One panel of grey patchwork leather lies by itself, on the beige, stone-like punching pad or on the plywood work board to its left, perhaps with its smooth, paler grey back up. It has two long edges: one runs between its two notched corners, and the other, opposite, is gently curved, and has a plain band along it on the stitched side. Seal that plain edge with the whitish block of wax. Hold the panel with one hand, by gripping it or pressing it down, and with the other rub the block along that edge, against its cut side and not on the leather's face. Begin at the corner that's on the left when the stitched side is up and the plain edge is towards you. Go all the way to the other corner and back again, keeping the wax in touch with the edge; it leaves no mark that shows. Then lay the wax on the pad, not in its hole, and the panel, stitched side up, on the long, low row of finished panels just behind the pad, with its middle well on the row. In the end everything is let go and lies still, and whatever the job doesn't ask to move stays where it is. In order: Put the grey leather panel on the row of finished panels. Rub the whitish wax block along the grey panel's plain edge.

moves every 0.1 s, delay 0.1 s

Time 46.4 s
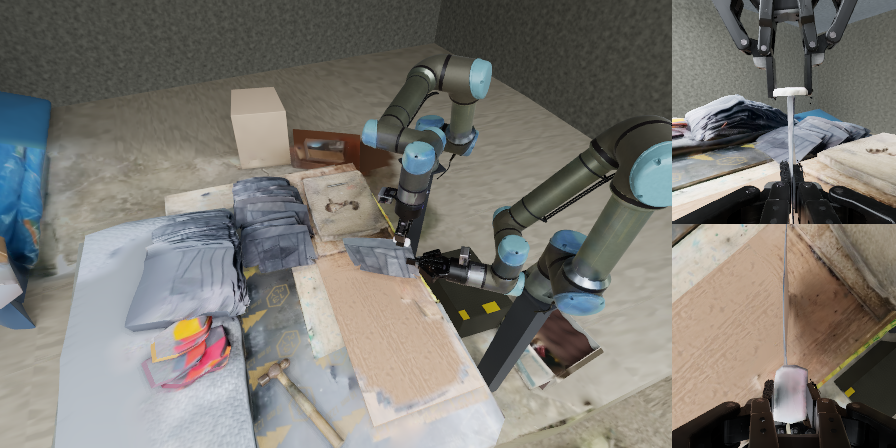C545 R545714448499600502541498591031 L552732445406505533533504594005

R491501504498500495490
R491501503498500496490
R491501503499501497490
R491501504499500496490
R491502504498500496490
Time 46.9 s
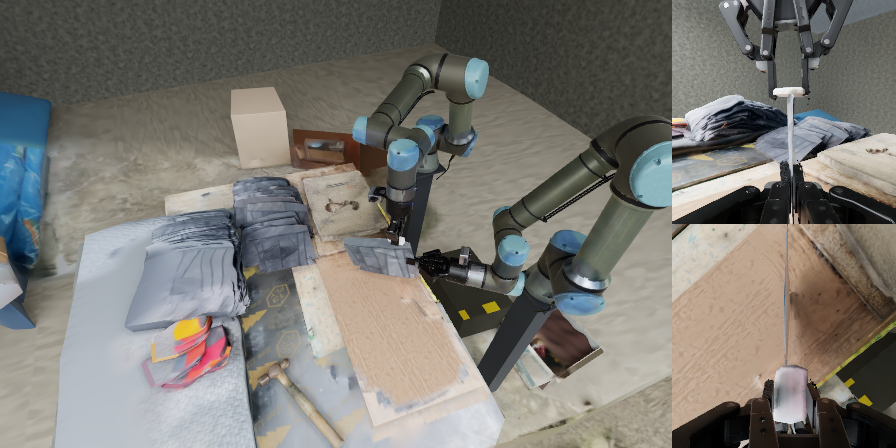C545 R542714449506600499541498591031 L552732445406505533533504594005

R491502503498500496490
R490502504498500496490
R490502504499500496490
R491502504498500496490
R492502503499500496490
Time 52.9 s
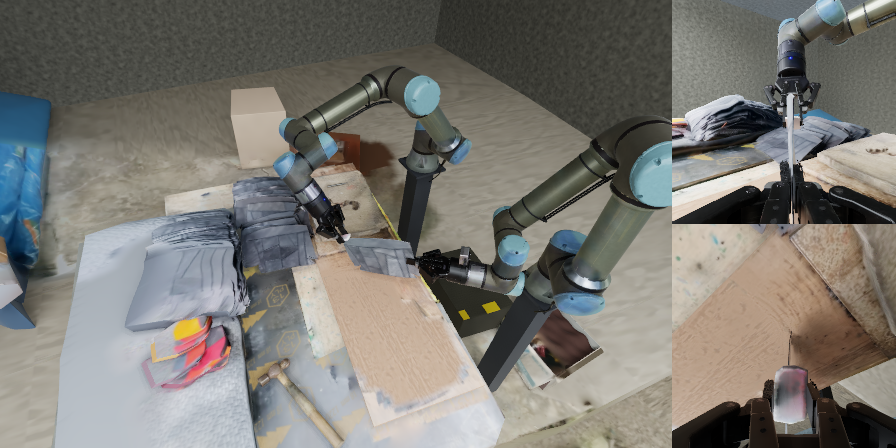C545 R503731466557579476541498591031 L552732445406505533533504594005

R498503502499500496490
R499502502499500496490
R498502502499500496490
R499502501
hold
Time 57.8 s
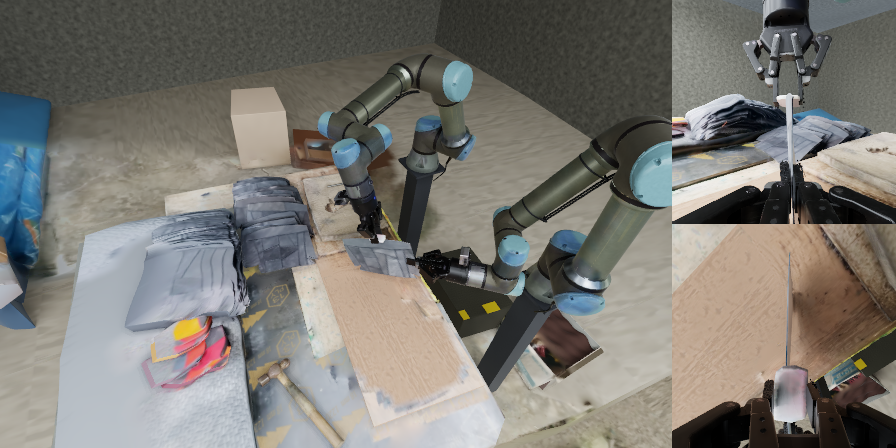C545 R529718454532594488541498591031 L552732445406505533533504594005

R516495494503499506490
R514495495502499504490
R514496496502499505490
R515496495503500506490
R517496495503500508490
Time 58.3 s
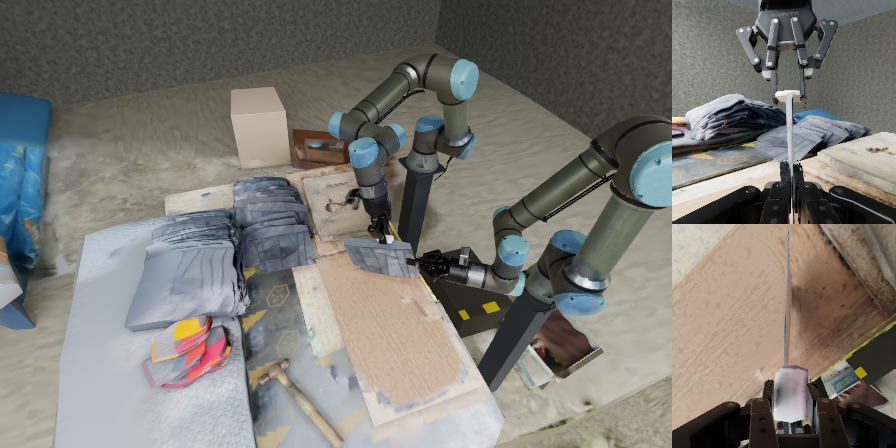C545 R535716452524597491541498591031 L552732445406505533533504594005

R511497496502500505490
R509498497502500505490
R510498497503500505490
R512499496503500506490
R511500497502500505490
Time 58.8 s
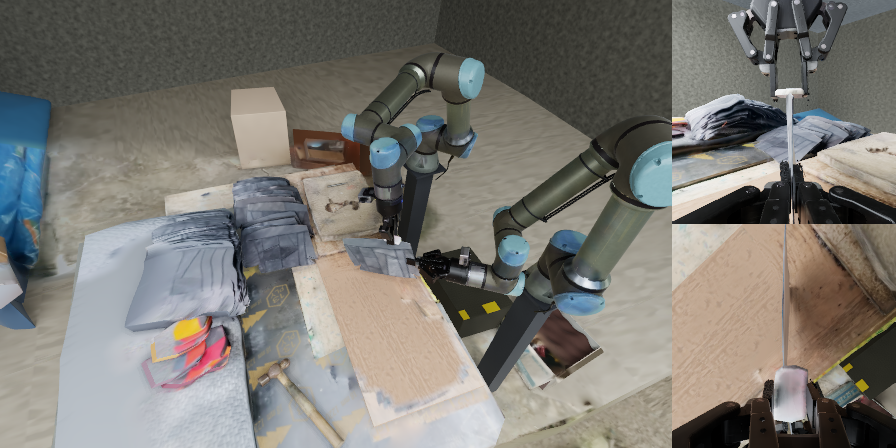C545 R540715450515599496541498591031 L552732445406505533533504594005

R510500497502499506490
R511500497503499506490
R511500497504499506490
R509500497503500506490
R508501498503500506490
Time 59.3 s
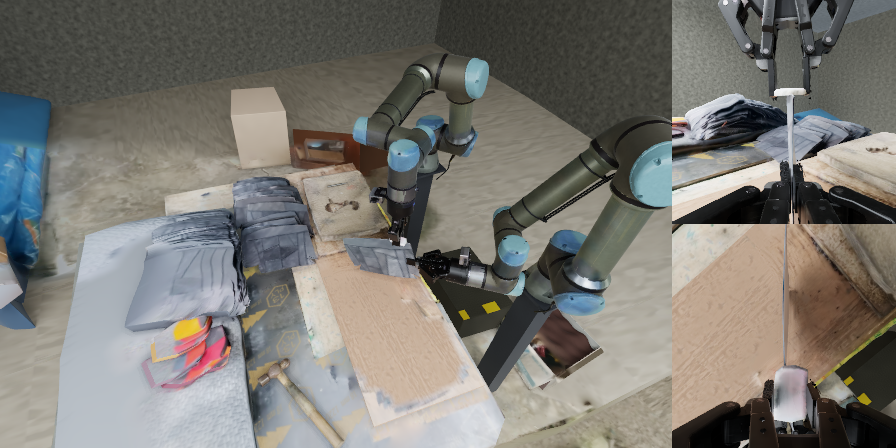C545 R543715449505600500541498591031 L552732445406505533533504594005

R506501499502500504490
R507500499502500503490
R505501499501500503490
R506501498502500504490
R505501499502500503490
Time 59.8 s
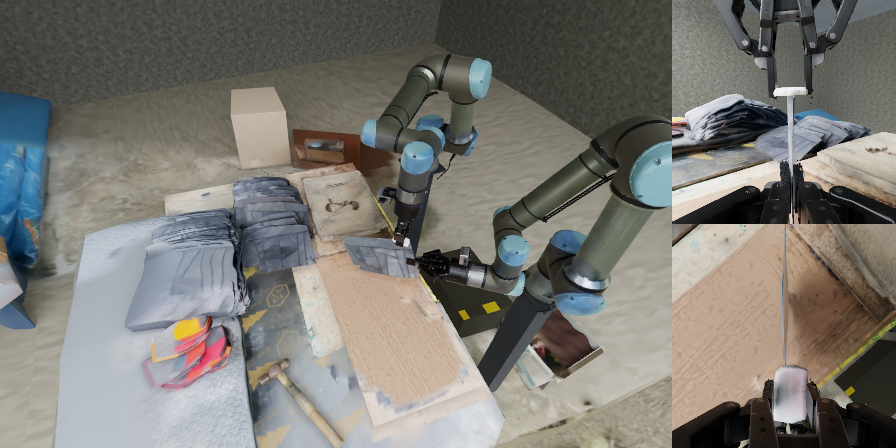C545 R545714448498600503541498591031 L552732445406505533533504594005

R506500499502500503490
R505501499
R505501499501499502490
R504501499501499502490
R504501499501500503490
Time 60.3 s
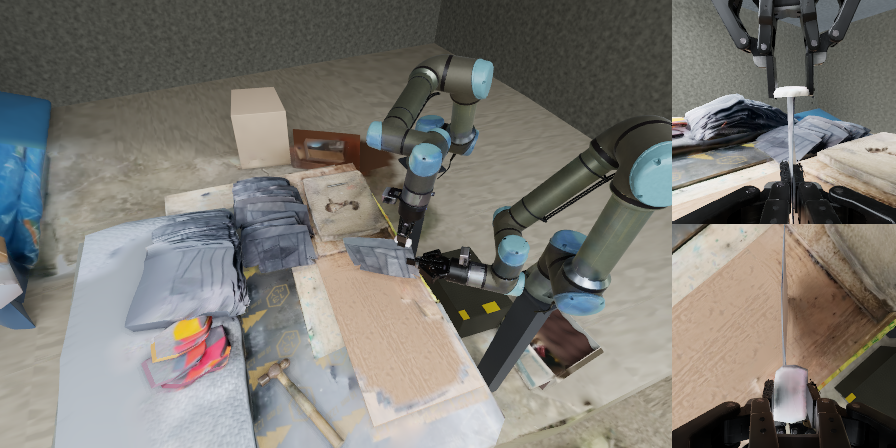C545 R547714448494600505541498591031 L552732445406505533533504594005

R504502499
R504502499501500502490
R504502499
R505502499502499502490
R505502499
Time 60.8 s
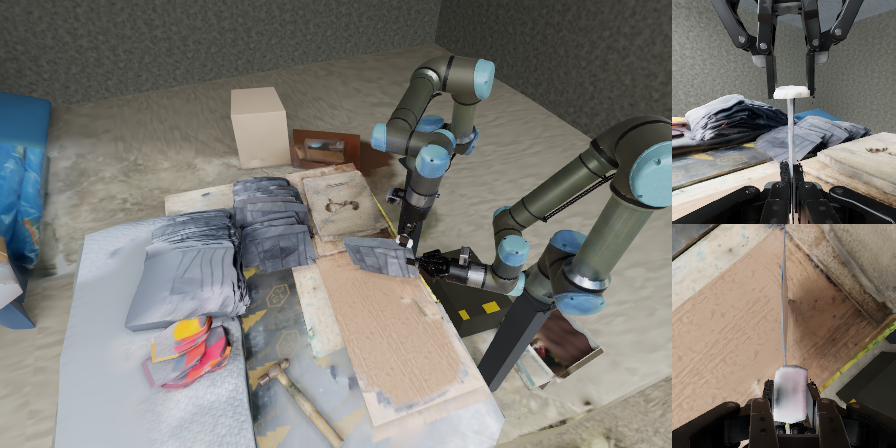C545 R548714447490599506541498591031 L552732445406505533533504594005

R505502499502500502490
R505502499501500502490
R504501499
R503501500
R502501500
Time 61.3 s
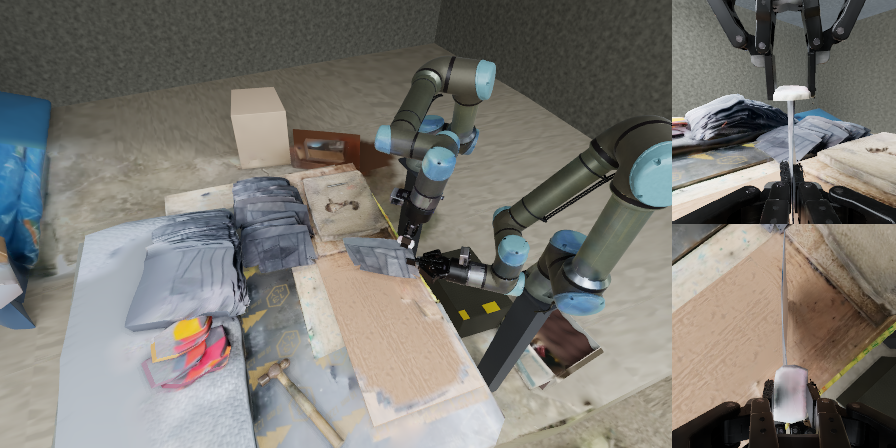C545 R549714447487599508541498591031 L552732445406505533533504594005

R502501500
R502501500
R500500500
hold
R500499500
R500499501
R500498501
R500498501
R500497500
R500497500
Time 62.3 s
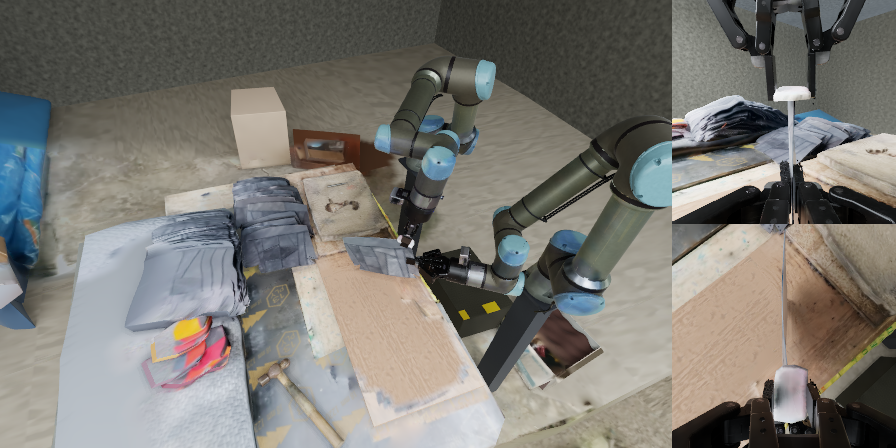C545 R549714447488599508541498591031 L552732445406505533533504594005

R500498500
hold
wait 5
R500491500
R500484500
R501473510
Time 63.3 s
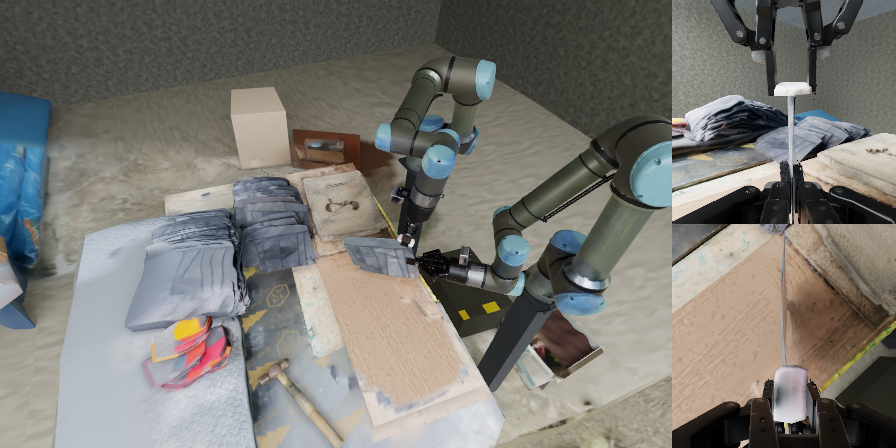C545 R549712447488599508541498591031 L552732445406505533533504594005

R503469521
R504465529
R505466529
R503479519
R502491508
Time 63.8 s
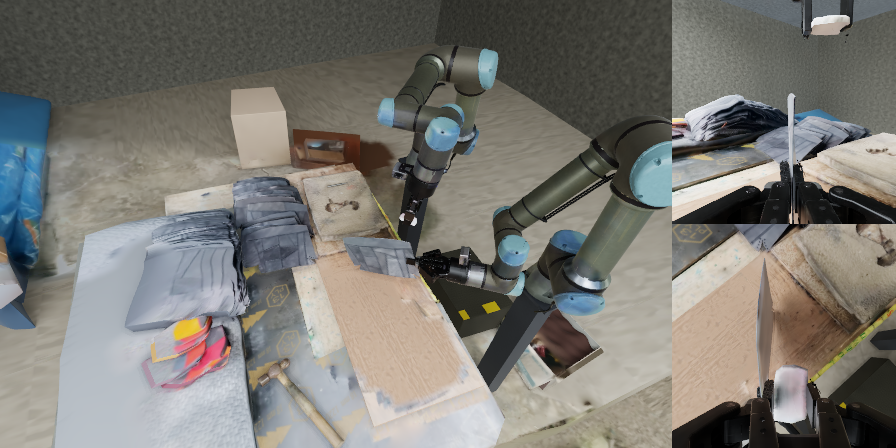C545 R550698457488599508541498591031 L552732445406505533533504594005

hold
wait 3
R494506502500501500490
R479519509499504499490
R458538521499508498490
R441554536498511497490
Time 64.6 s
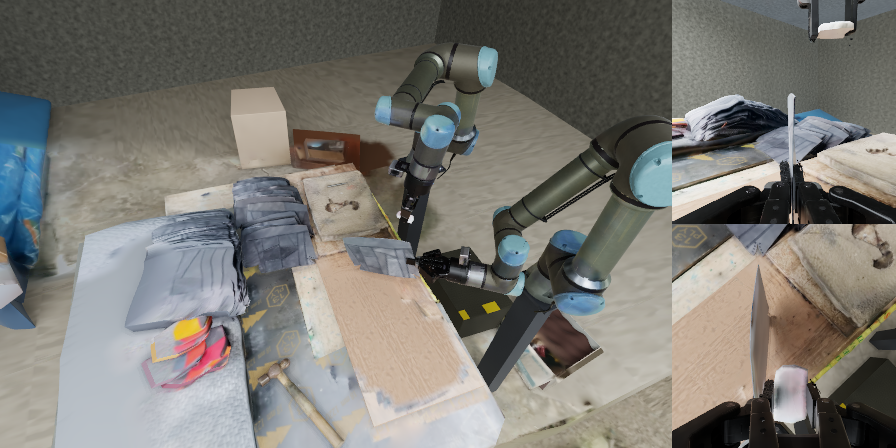C545 R546701460489599507543498590031 L552732445406505533533504594005

R432566550497514496490
R431573564496515496490
R437575574496516496490
R448572580496516496490
R460565579496516497490
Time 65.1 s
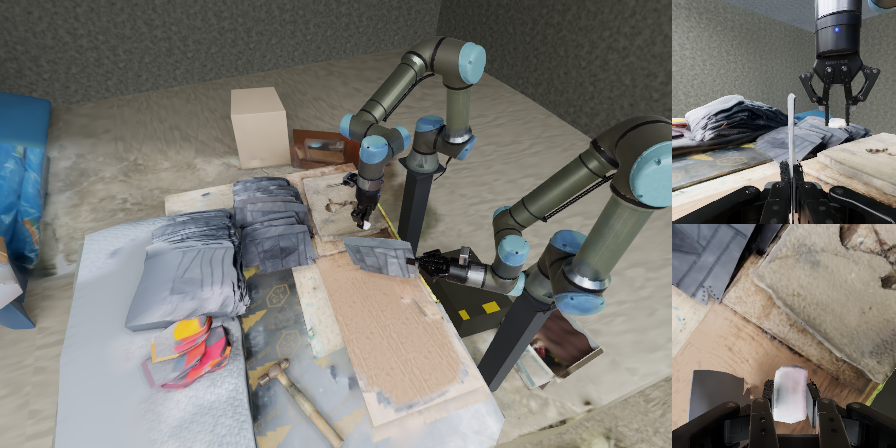C545 R517733486496600504562499578031 L552732445406505533533504594005

R473554571497513497490
R484541557497510498490
R493524536498506499490
R497510516499503500490
R499501503
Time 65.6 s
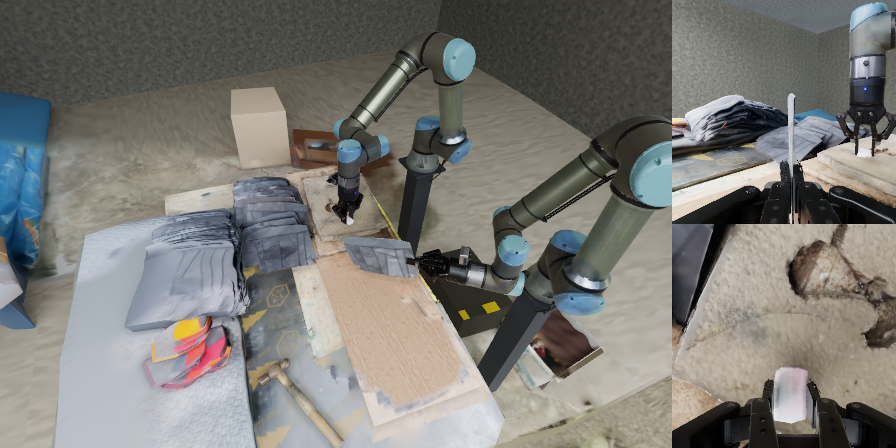C545 R507753512500600500575500566031 L552732445406505533533504594005

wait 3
R500504501
R500507501
R500510501
R500510500
R500509500
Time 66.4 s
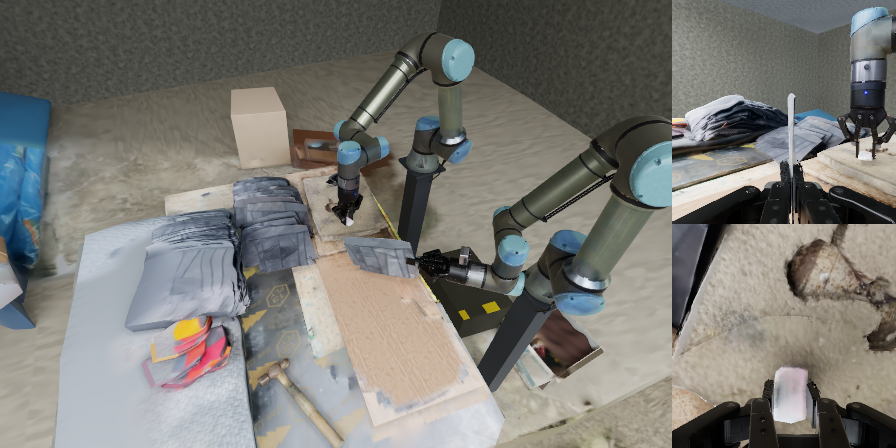C545 R507756513500600500575500566031 L552732445406505533533504594005

R500508500
R501505501
R501503501
R501501501500500500517
R500500500500500500517
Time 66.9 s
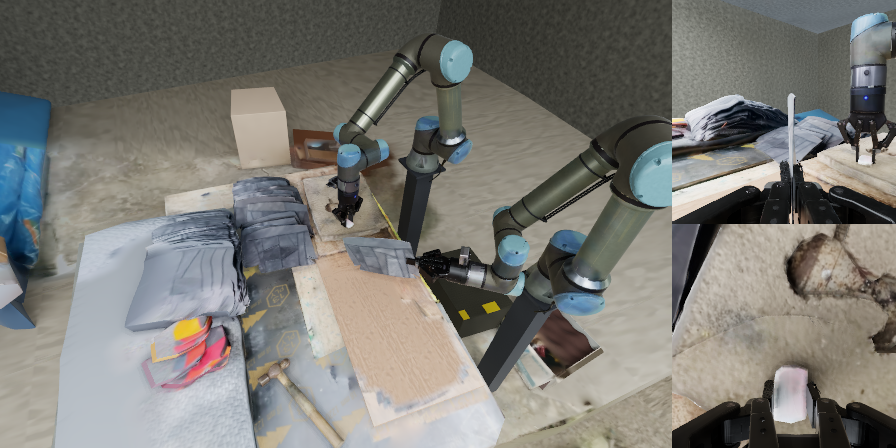C545 R507758513500600500575500566031 L552732445406505533533504594005

R500500500500500500517
R500500500500500500512
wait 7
R500494500
R500488500
R500485500
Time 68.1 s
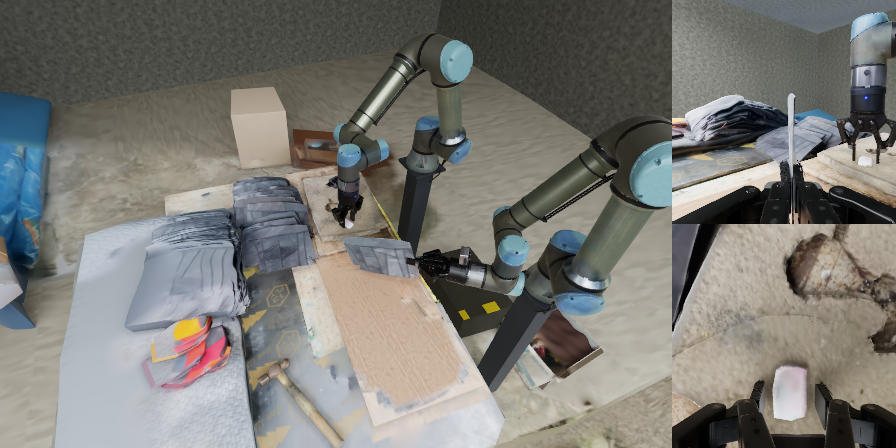C545 R507757513500600500575500566048 L552732445406505533533504594005

R499485501 L500498500
R499485502 L500497500
R499483502 L500495500
R500483502 L499495500
R500482502 L499494500
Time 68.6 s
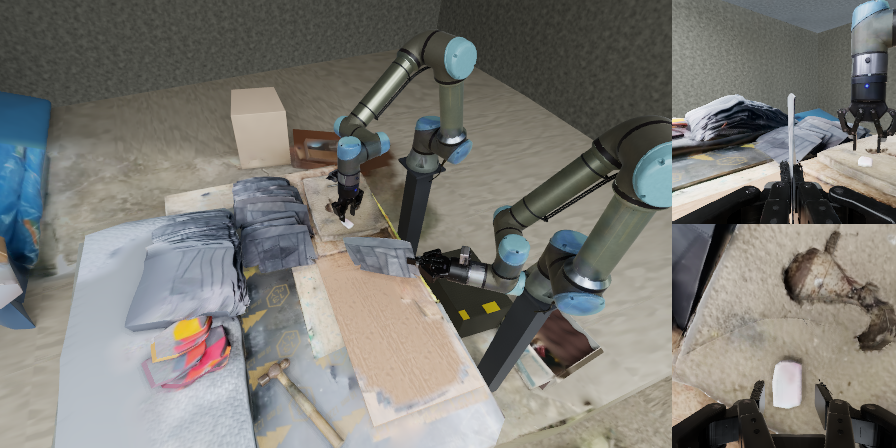C545 R507751513500600500575499566048 L552731445406505533533504594005

R499488502 L499496500
R499489505 L499494500
R500490508 L499494500
R500487510 L499492500
R501487511 L500492500
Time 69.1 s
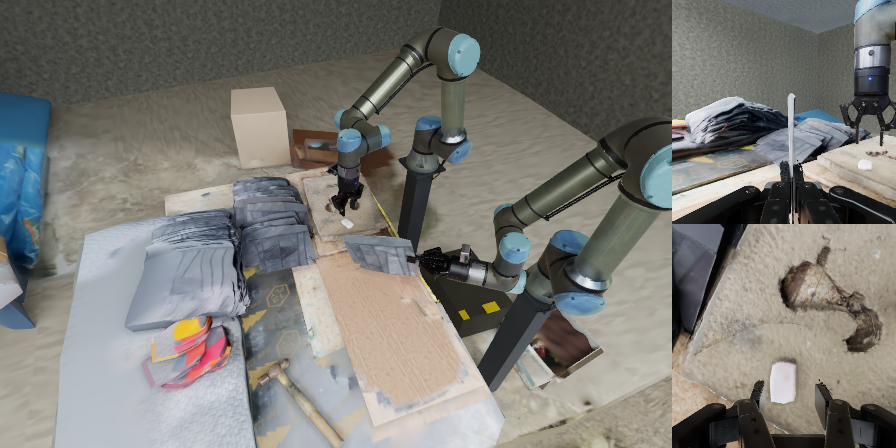C545 R507745516500600500575500566048 L552729445406505533533504594005

R500487511 L500492500
R501487511 L499492501
R500488511 L499492501
R501476521 L499481501
R501464531 L499472500
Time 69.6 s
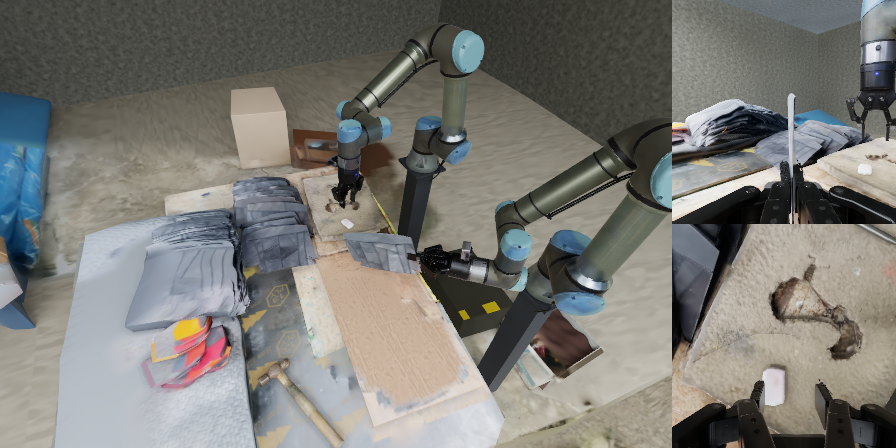C545 R507739521500600500575500566048 L552726445406505533533504594005

R501456537 L499464500
R501457537 L499465500
R501468527 L500474500
R500478518 L499484500
R500487510 L500491500
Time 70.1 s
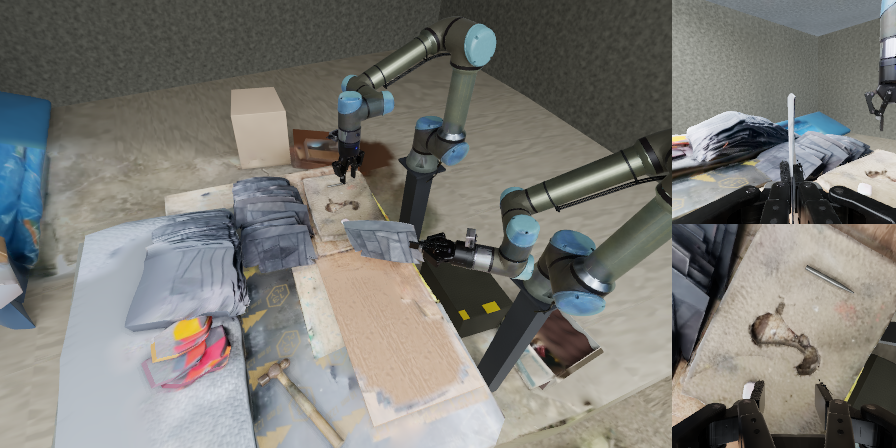C545 R507722535500600500575500566048 L552713445406505533533504594005

R500487511 L499490500
R500487510 L500490500
R500486511 L499491500
R500486510 L500491500
R500486511 L499491500
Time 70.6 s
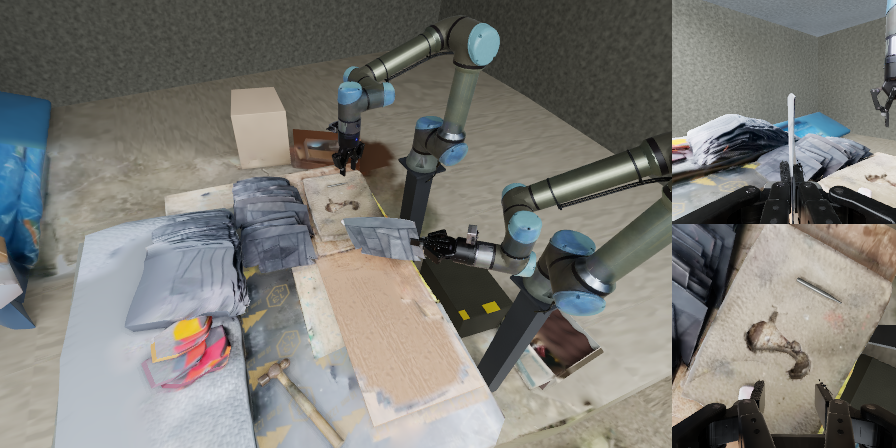C545 R507717540500600500575500566048 L552710445406505533533504594005

R500487510 L500492500
R500487510 L499492500
R500487510 L500493500
R500486511 L499492500
R500487510 L500493500
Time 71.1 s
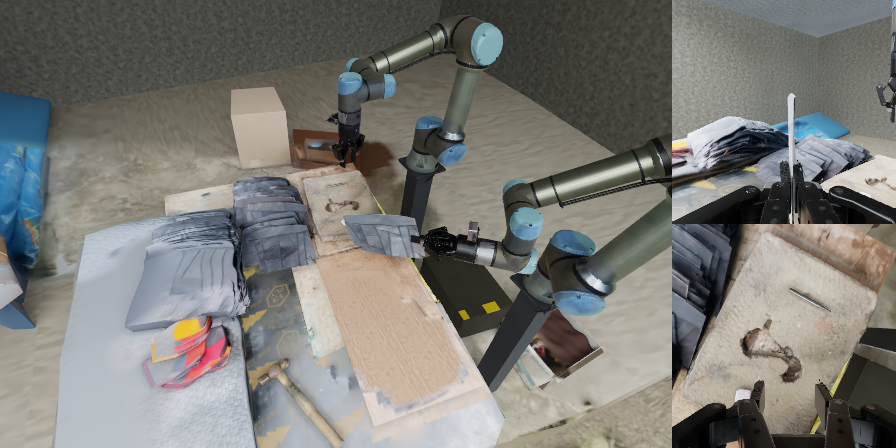C545 R507711545500600500575500566048 L552707445406505533533504594005

R500488509 L499493501
R500491506 L500495501
R500492506 L499496500
R500492506 L500498500
R500491507
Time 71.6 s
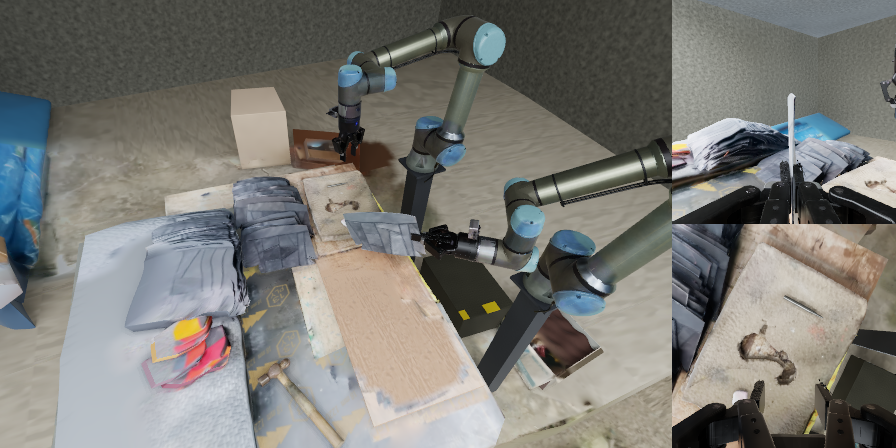C545 R507707549500600500575500566048 L552705445406505533533504594005

R500492506
R500493505
R500493504
R500493504
R500494504
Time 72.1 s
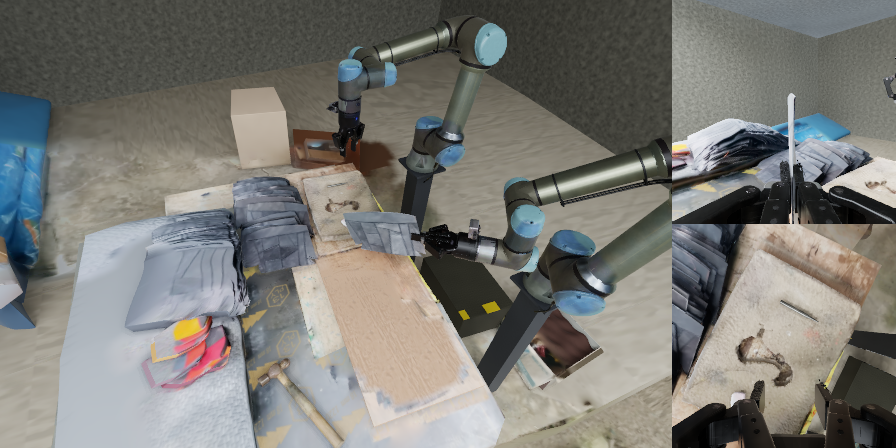C545 R507704551500600500575500566048 L552705445406505533533504594005

R500495504
R500495503
R500496502
R500496502
R500496502
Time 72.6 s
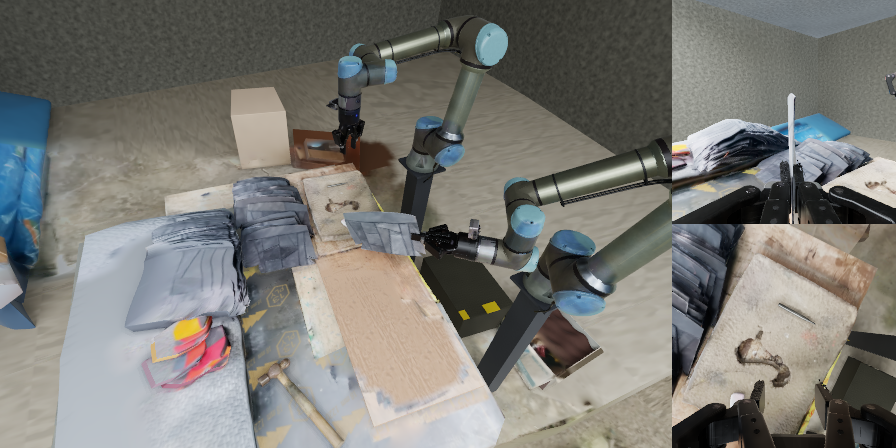C545 R507702553500600500575500566048 L552705445406505533533504594005

R500496502
R500497502
R501497502
R501497502
R500497501
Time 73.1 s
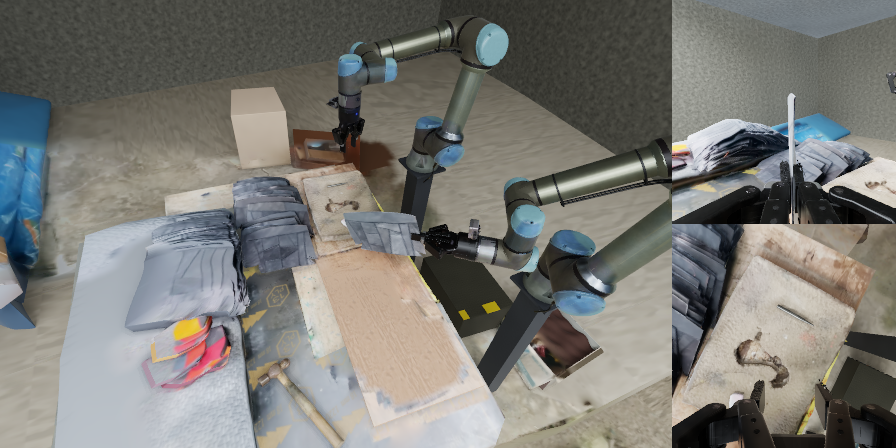C545 R508701554500600500575500566048 L552705445406505533533504594005

R500497501
R500497501
R500497502
R500497502
R500497502
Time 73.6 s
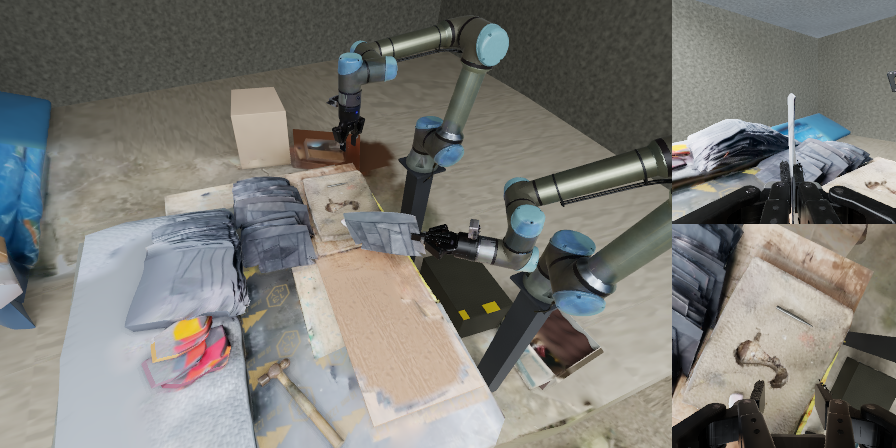C545 R507700555500600500575500566048 L552705445406505533533504594005

R500497501
R500498500
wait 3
L498499501
L492497504497501501495
L482493508494502501495
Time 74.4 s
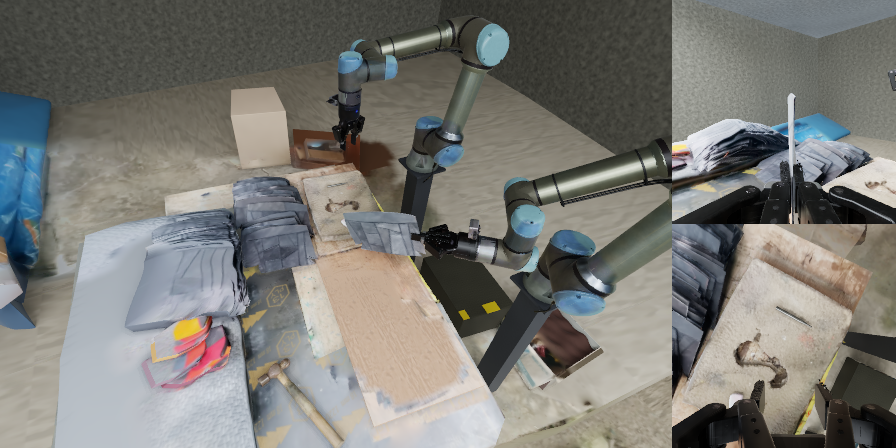C545 R507699555500600500575500566048 L552705445406505533533504594005

L472490514490503501495
L463487518487504501495
L456487523483505502495
L449486527481506503495
L443487531479507503495
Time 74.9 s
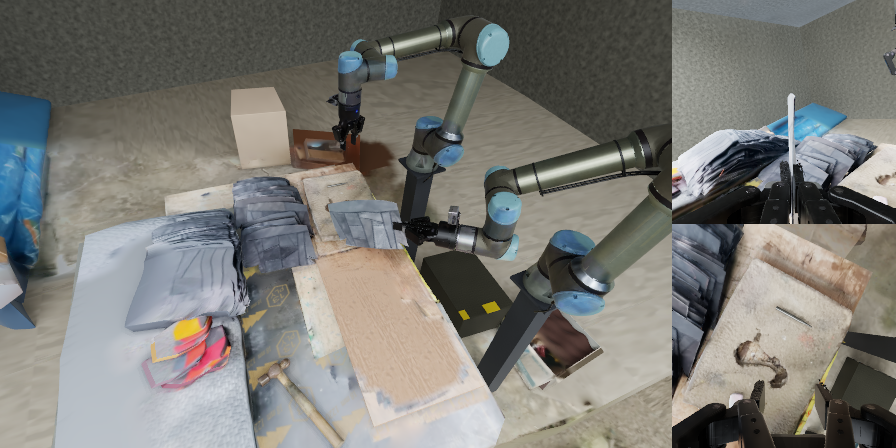C545 R507699555500600500575500566048 L537700453408510537539523589005

L438489534478508503495
L435492536476509504495
L434495539475510505495
L433499542474511506495
L433503543474512506495
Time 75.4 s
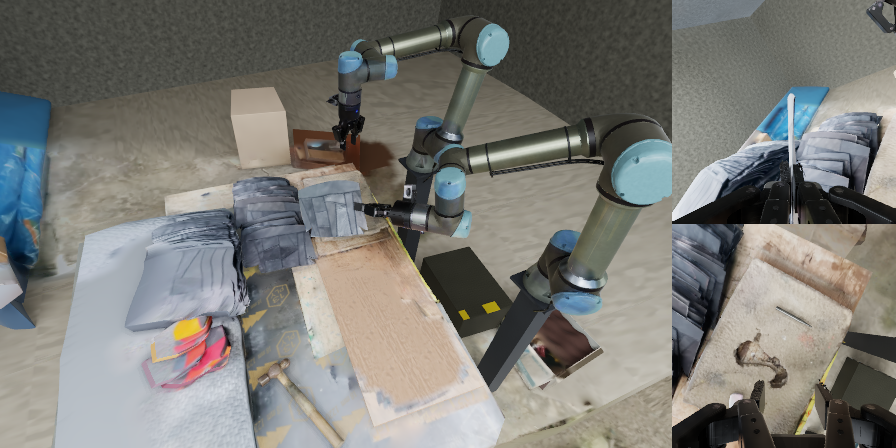C545 R507699555500600500575500566048 L508695469412519544547556569005

L434508544474512506495
L437512544475513507495
L441517544476514507495
L446521542476514508495
L450524541477514508495
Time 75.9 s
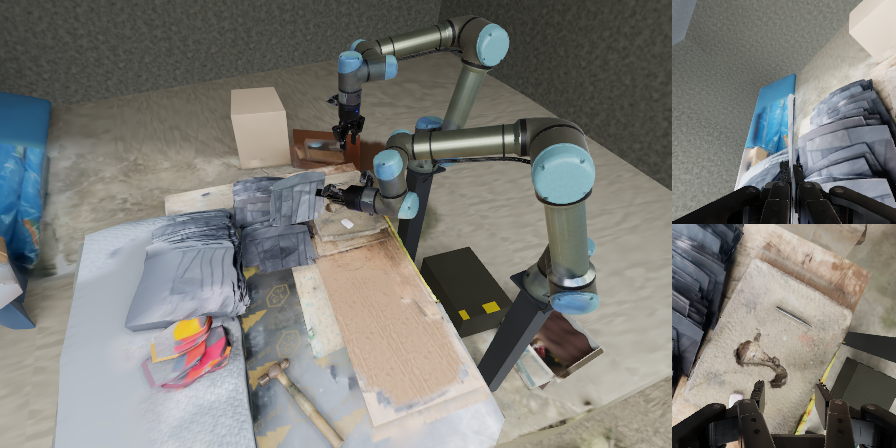C545 R507699555500600500575500566048 L479700489420529552550581530005

L456527539479514508495
L462528536481514507495
L468528533482513507495
L473527529484512507495
L478526525486511506495
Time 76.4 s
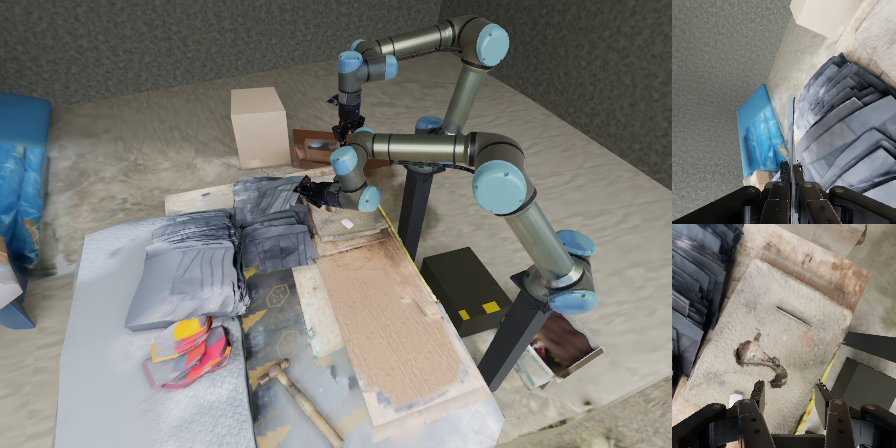C545 R507699555500600500575500566048 L460711506428538558541591492005

L483524521488509505495
L488520517490507504495
L492515513493506503495
L496510507496504502495
L498506503
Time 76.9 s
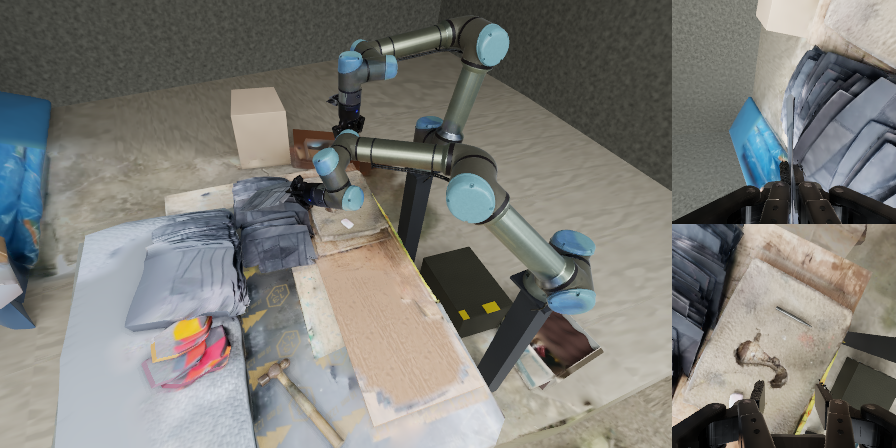C545 R507699555500600500575500566048 L454720514432542560532591473005

L500503500
L500503500
L500502500
hold
hold
hold
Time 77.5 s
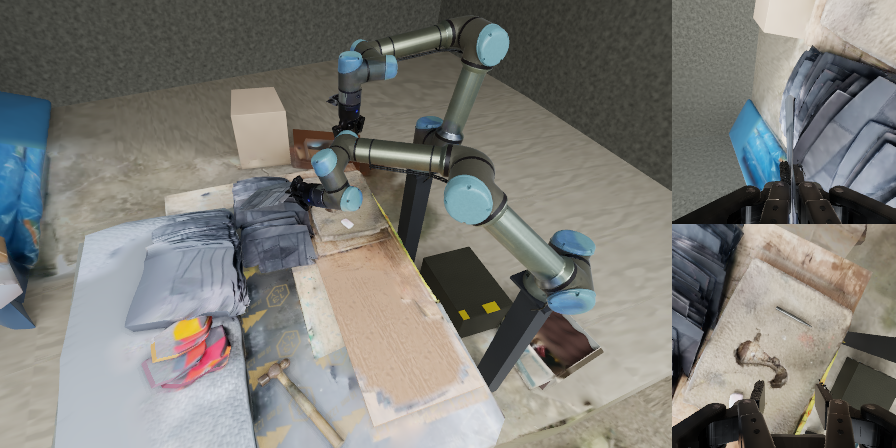C545 R507699555500600500575500566048 L453721514432542560531591472005

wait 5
L500506500
L500512500
L500514500
L502515498500500499514
L504515496500500499505
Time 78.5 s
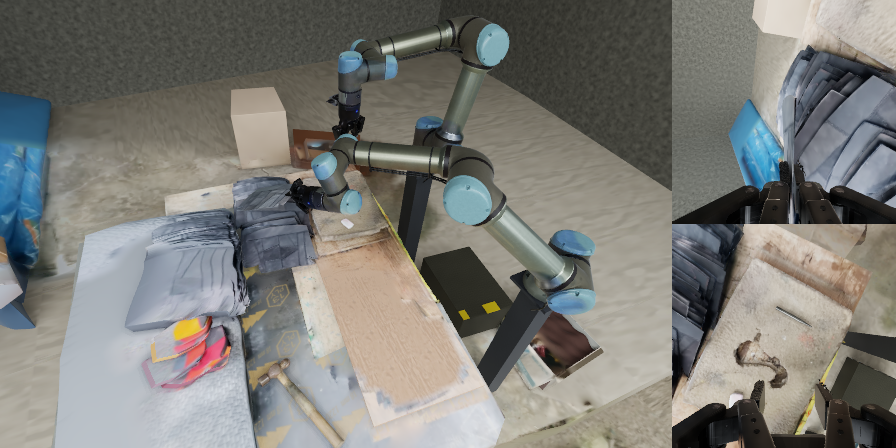C545 R507699555500600500575500566048 L453724514432542560531591472006

L506517495500500499505
L503509497
L503506497500500501511
L503508497500500501513
L504512496500500501513
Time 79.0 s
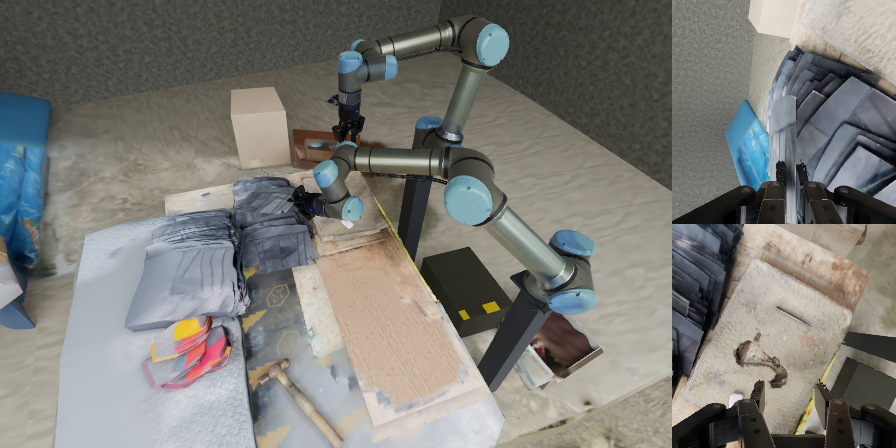C545 R507699555500600500575500566048 L455731513433543560532590471017

L502509497
L502509497501500500510
L502510498501500500510
L502514498500499500509
L502515498
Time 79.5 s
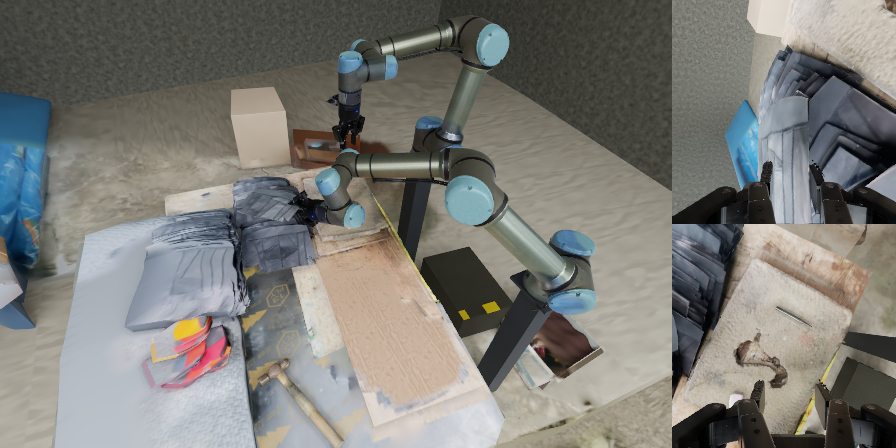C545 R507699555500600500575500566048 L457737512433543561532590472033

L501515498
L502515499
L501516499
L501510499
L505504495
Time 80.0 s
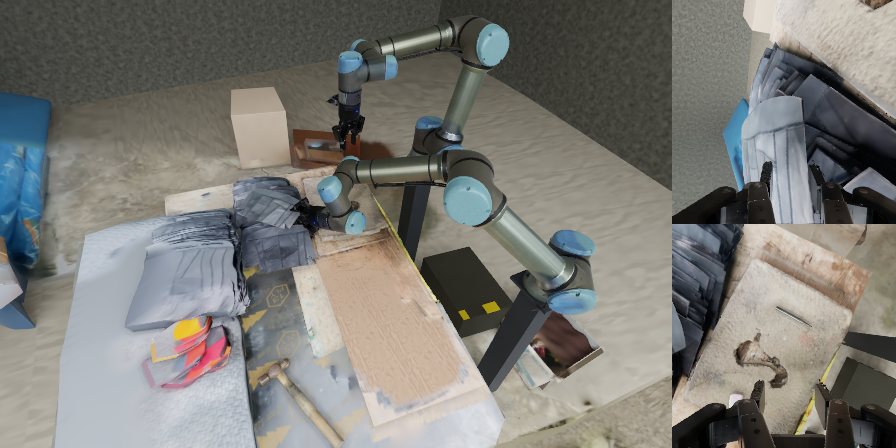C545 R507699555500600500575500566048 L457744511432543560532590472033

L509500491
L510498491
L509496491
L510496490
L509496490
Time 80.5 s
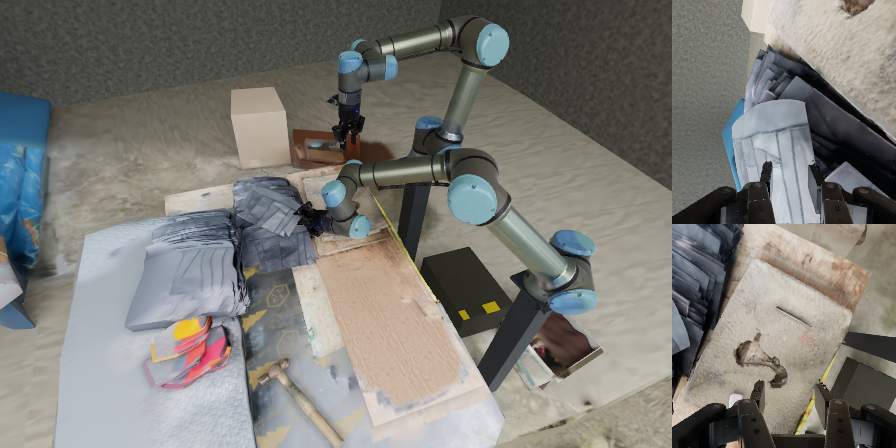C545 R507699555500600500575500566048 L461745508433543560532590471033

L509496491
L510497491
L508497493
L509486492
L511476490
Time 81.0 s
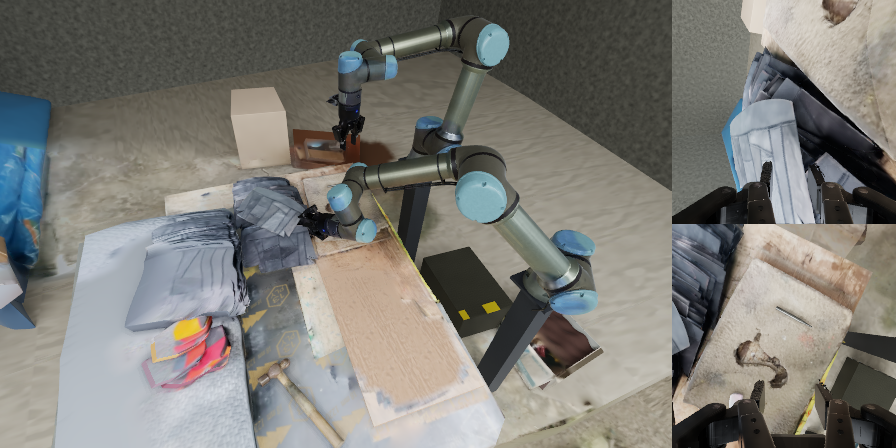C545 R507699555500600500575500566048 L465745504433543560532590471033

L515459486
L515450486
L515442486
L515443486
L509463491
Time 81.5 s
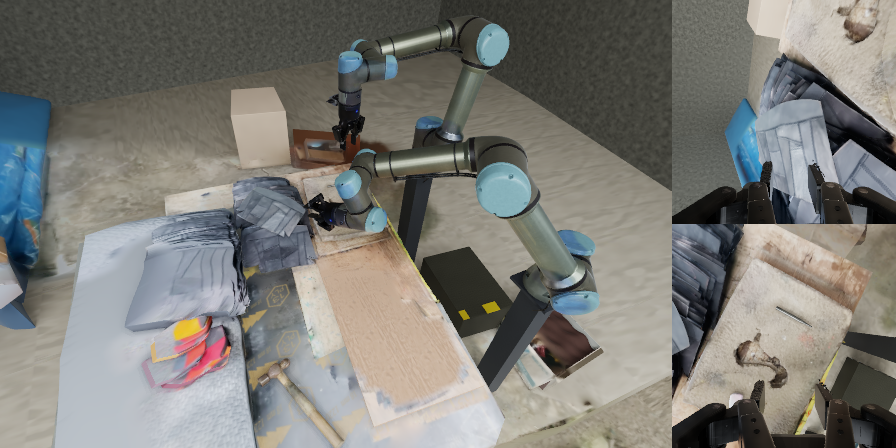C545 R507699555500600500575500566048 L472726498433543560532590471033

L503482496
L499497500
L500498500
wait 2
L500498500
L500498500
hold
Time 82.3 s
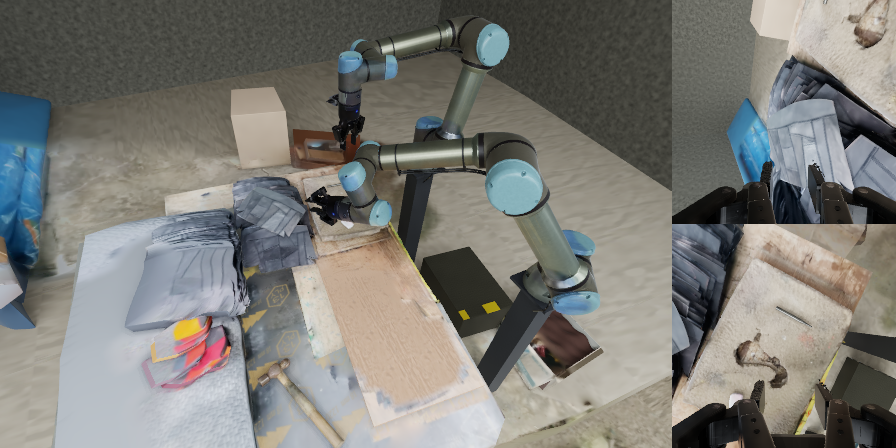C545 R507699555500600500575500566048 L473719497432543560532590472033

hold
hold
hold
hold
hold
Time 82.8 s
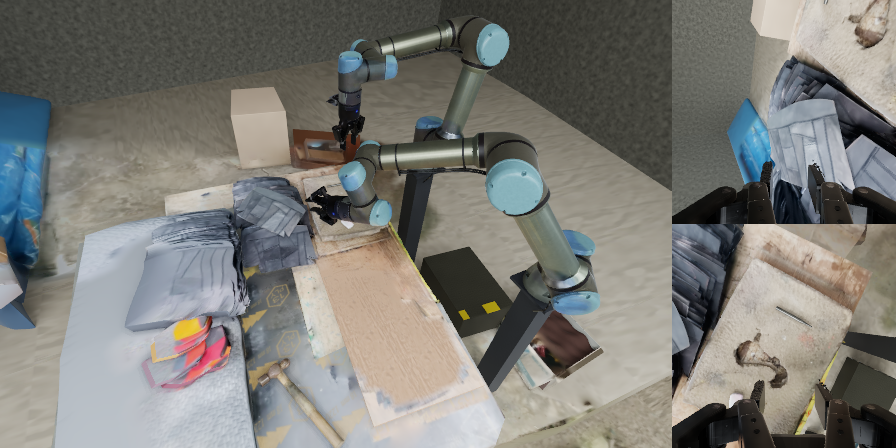C545 R507699555500600500575500566048 L473719497432543560532590472033

hold
hold
hold
hold
hold
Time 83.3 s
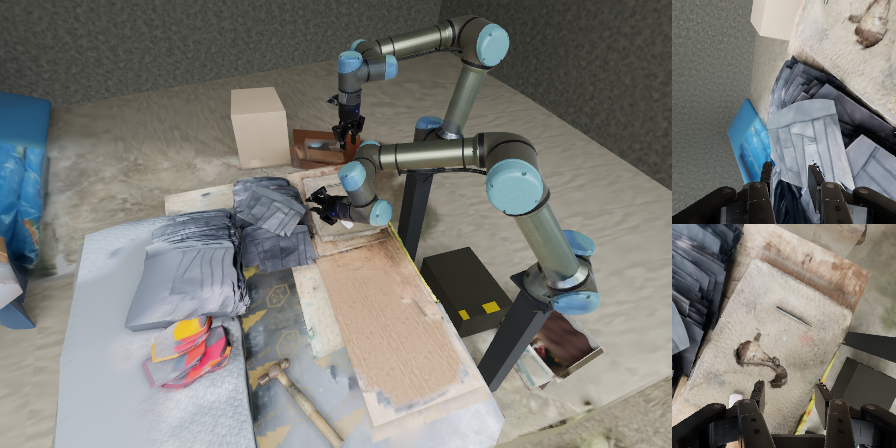C545 R507699555500600500575500566048 L473719497432543560532590472033

hold
hold
hold
hold
hold
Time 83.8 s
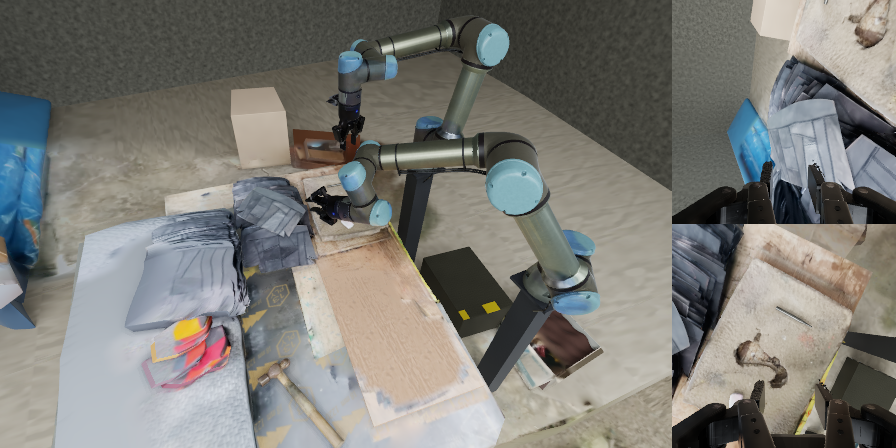C545 R507699555500600500575500566048 L473719497432543560532590472033

done
